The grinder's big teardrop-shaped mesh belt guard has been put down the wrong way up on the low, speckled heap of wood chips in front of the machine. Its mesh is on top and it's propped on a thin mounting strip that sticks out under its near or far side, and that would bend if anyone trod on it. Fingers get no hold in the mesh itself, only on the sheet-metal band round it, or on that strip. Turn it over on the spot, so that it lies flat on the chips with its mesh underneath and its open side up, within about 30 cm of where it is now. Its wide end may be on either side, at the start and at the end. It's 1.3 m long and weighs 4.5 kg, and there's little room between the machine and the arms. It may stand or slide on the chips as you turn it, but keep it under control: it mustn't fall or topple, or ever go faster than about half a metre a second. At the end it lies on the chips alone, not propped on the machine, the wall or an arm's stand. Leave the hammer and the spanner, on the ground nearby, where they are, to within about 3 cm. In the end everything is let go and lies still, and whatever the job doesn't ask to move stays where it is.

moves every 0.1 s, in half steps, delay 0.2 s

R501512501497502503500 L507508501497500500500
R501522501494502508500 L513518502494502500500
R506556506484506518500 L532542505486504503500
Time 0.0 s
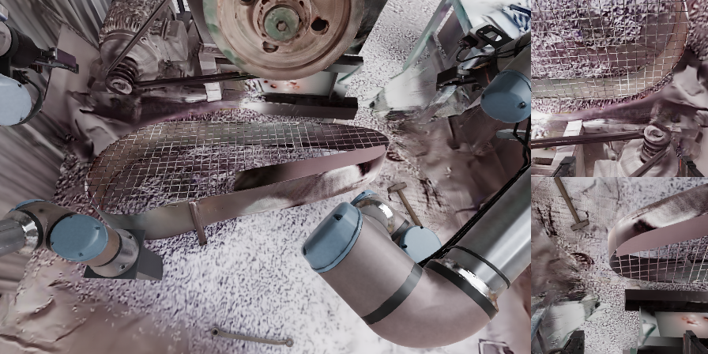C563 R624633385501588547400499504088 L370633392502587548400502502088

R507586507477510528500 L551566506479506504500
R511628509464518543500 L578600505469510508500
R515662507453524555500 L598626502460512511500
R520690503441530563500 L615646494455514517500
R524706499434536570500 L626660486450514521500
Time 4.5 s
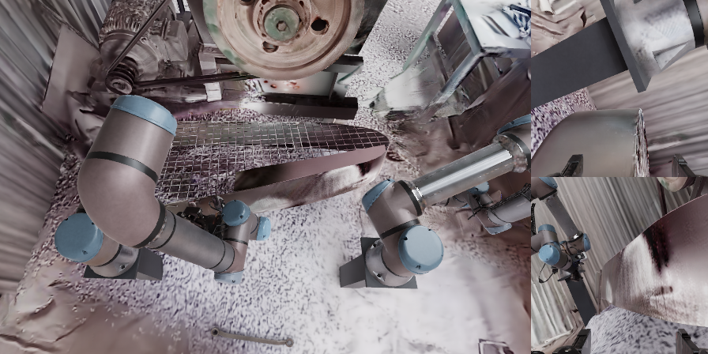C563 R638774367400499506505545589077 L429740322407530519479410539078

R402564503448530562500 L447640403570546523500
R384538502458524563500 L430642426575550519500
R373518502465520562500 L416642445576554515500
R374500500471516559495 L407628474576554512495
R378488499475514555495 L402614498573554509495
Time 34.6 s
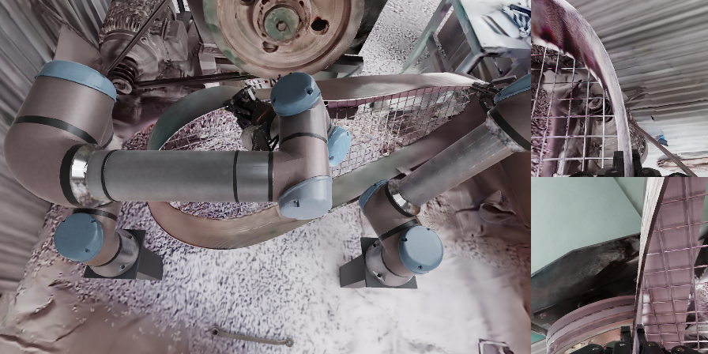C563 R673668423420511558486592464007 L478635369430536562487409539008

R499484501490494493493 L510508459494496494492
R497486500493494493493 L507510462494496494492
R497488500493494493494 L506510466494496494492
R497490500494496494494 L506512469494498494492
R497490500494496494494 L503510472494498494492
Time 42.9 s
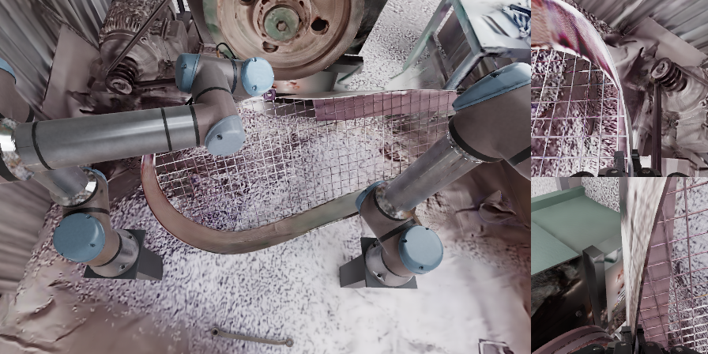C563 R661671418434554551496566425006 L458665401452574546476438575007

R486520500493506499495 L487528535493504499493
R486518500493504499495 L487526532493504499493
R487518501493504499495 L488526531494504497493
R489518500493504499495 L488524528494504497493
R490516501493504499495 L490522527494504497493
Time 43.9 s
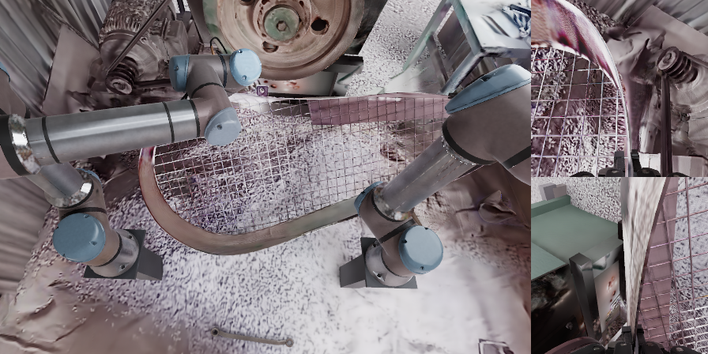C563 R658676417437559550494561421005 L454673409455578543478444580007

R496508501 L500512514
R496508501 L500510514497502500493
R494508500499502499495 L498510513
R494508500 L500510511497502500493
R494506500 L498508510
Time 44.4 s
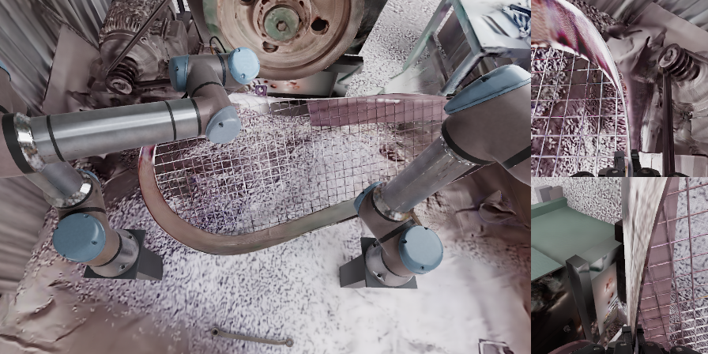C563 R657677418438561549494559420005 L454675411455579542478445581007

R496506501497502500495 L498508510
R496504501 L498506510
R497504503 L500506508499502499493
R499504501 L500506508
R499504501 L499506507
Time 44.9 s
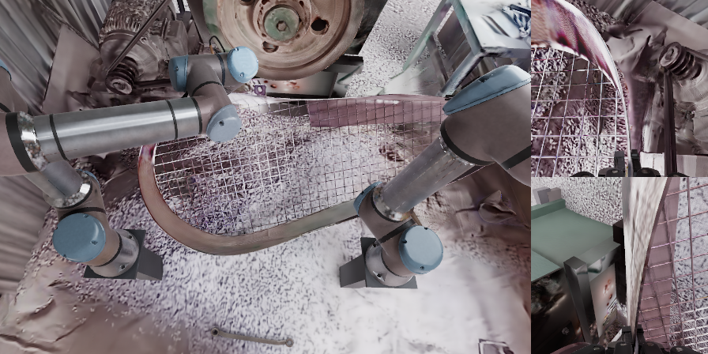C563 R656678418438561549494558419005 L453676412456580541479446581007

R499506501 L499506507
R497506500 L499506507
R499506501499502499495 L499504507497502500493
R499506501 L499504507
R499506501 L499504507
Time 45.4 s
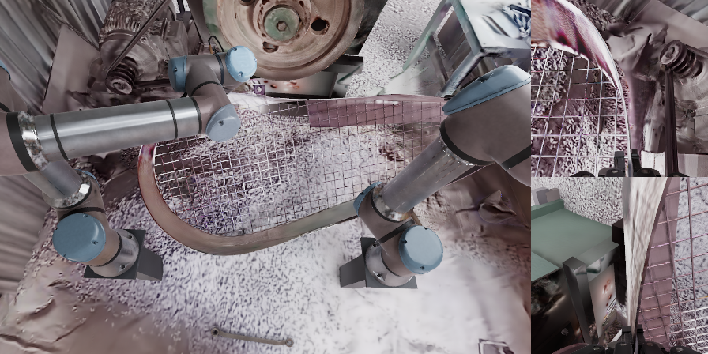C563 R656679418438562549493558419005 L453677413456580541479447582007

R499504501 L500504508
L501504507
L501502507
L503502506
L504500504
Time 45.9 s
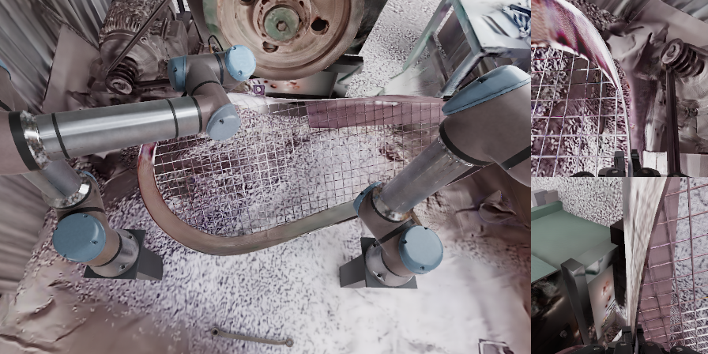C563 R656680418439562549493557418005 L453678414457581540479448583007

L506500503
L506498503
L506498503
L506498503
L506498503
L504498501
L504498501
L504498501
L504498501
R497502500499500501495 L504500504
R497502500 L503502506
R494508500496502501495 L500508511499502499493
R492512500 L498514516496502499493
R487520501492504500495 L494524525493504499493
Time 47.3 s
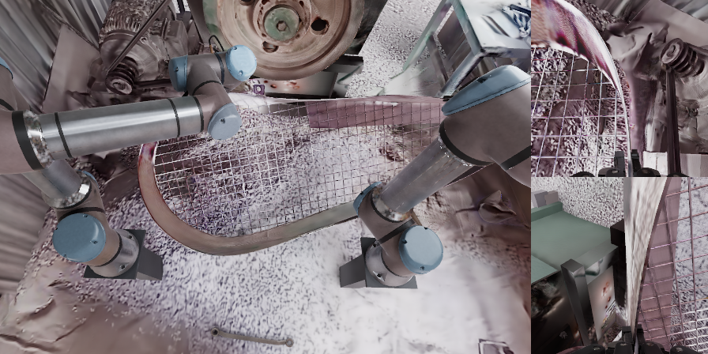C563 R656680418439562549493557418005 L453678415456581540480448583007

R483526500490504498495 L490534530492504497493
R482532501487504498495 L487544538489506497493
R479538501487506498495 L485550542487506496493
R477542503486506500495 L484556544486506497493
R477544503486506500495 L483558545486506497493
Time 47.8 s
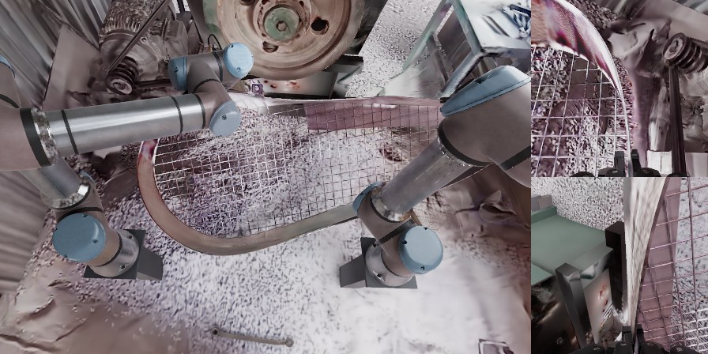C563 R654683418441565548492554416005 L451682418458582538481451585007

R476546504484506498495 L483560545486506497493
R477548505484506498495 L483562545486506497493
R477550505483506500495 L483564542486506497493
R477550505483504500495 L483566542486506497493
R479550507483504500495 L483566539486506497493
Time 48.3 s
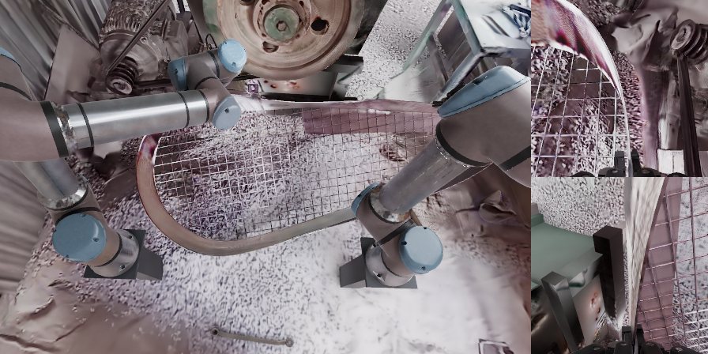C563 R651689419443569545489548413005 L448691425460586532483458589007

R479550507483504500495 L481568538486504497493
R477552508484504498495 L481568535487504498493
R479552510484504498495 L481570535489504497493
R479552510484504498495 L481570532489504497493
R479550513484504498495 L481570532489504497493
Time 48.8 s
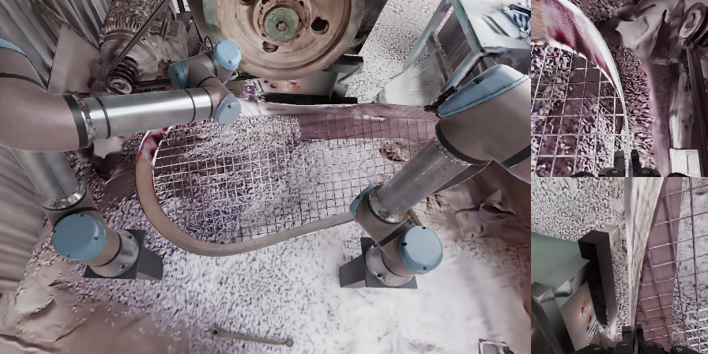C563 R648696420444573540488541410005 L445701431462588527484465592007

R477552511483504500495 L480572531489502497493
R477552514483502500495 L480574528489502497493
R477552514483502500495 L479574527489502497493
R476552515484502498495 L477574525490502498493
R476552515484502498495 L477574525490502498493
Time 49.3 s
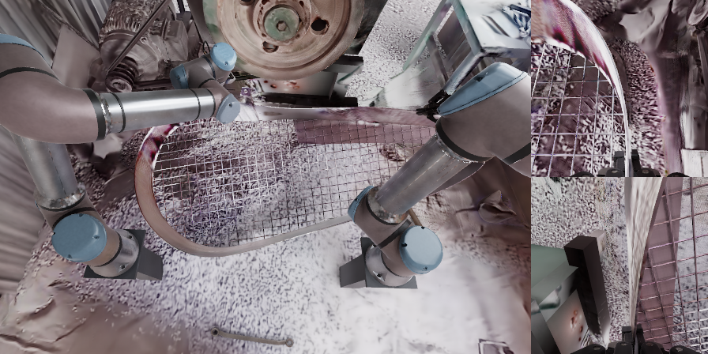C563 R645703422446576536486534407005 L443712435463590522486471595007

R476552518484502498495 L477574525490502498493
R476554518483502497495 L477574522490500498493
R476554518483502497495 L477574522490500498493
R476556518483500497495 L476574521492500500493
R476556518484500498495 L477574522493500499493
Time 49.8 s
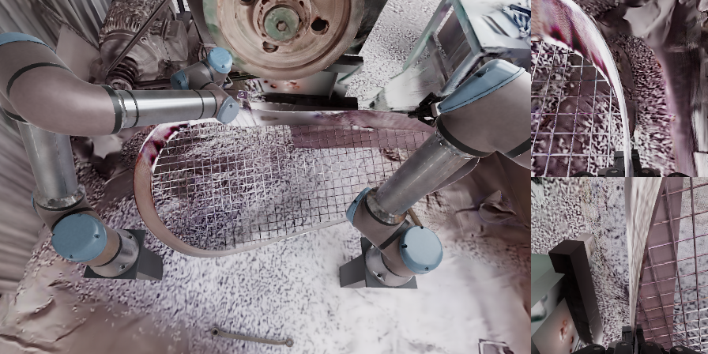C563 R641711424447579530485526405005 L439723439464592518486476596008

R476556518484500498495 L476574524493500499493
R476556518484502498495 L476574524493500499492
R476556518484502498495 L476572524493500499492
R476556521484502498495 L476570524493500499492
R477554520486502500495 L477566522494500500492
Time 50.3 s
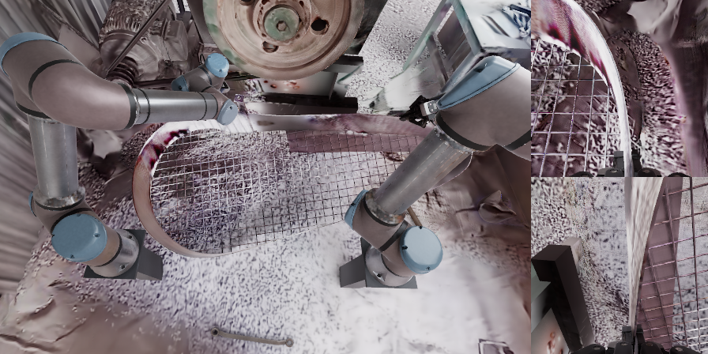C563 R637719427448582523485518403005 L436734442465593514486480597008

R477550520487500498495 L477562522494502500492
R480544517489500500495 L479554518
R480538514489500500495 L480548517494502500492
R484532513492500500495 L483538514
R487526510492500500495 L486530514
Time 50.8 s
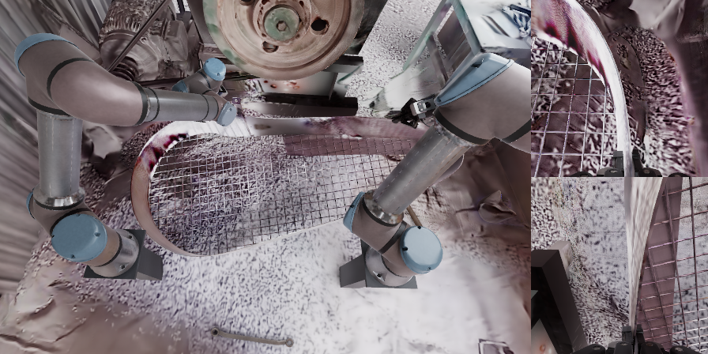C563 R633726430448584518485512402005 L432743445465593511486483598009

R491520506494500500495 L490522510
R494516506 L491516508
R497510503 L494510506
R499508501 L496506504
R501506501 L499504504
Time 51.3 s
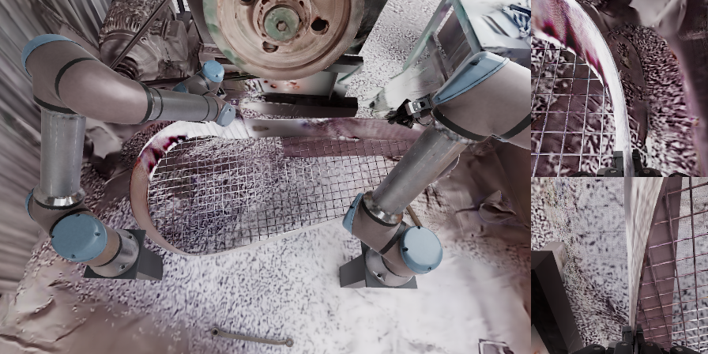C563 R631729431448584515485508402005 L430748447465593510487485598009

R500504500 L497502503
R501504499
R501504499
R501504499
R501504499
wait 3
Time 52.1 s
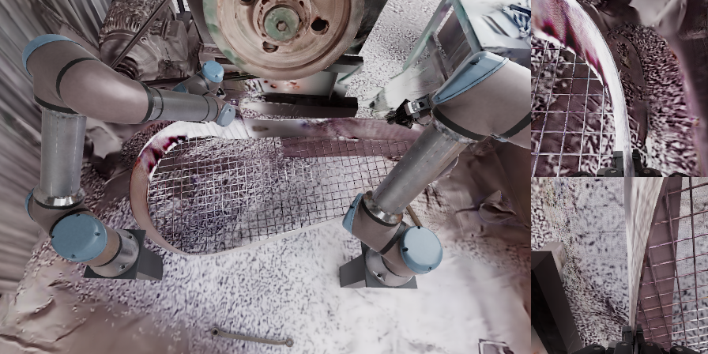C563 R631730431448584515485508402005 L430748447466593510487485598009

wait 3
R501500501 L497502503
R500500503 L497504503
R499502501499500499495 L496506504
R497502503 L496508504
R496504504 L494508506499498501491
R496504504 L494508506
R497504506499502499495 L494506506
R497504506 L494506506
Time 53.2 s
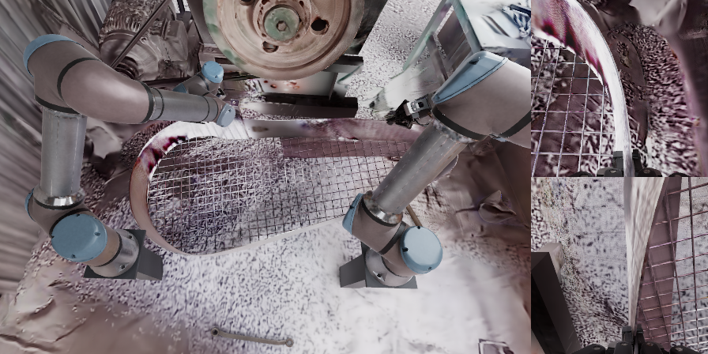C563 R631731431449585514485507401005 L430749447466593509487485598009

R499502504 L494504506
R497502503 L494504506
R497502503499500501495 L494506506
R497502503 L494506506
R496504504 L496506507
